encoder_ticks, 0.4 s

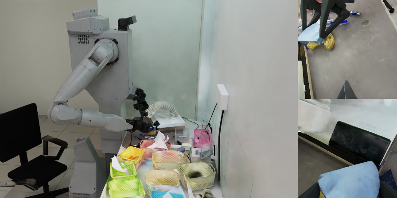R joints 40 -39 16 120 -10 -1 18, 279 -106 49, 58 72 -38, 78 -62 0, 60. L joints -43 9 0 -124 -26 -27 72, 200 54 77, 13 -90 -42, -92 5 -38, 0. Camera 461 -1812 883, -10 93 -34, 99 11 0
2504,1607,2227,3414,1933,2037,2253,60,1562,2148,2044,632,1755,1746,2869,0

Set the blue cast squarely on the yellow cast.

2502,1599,2232,3414,1928,2034,2247,49,1562,2148,2044,632,1755,1746,2869,0
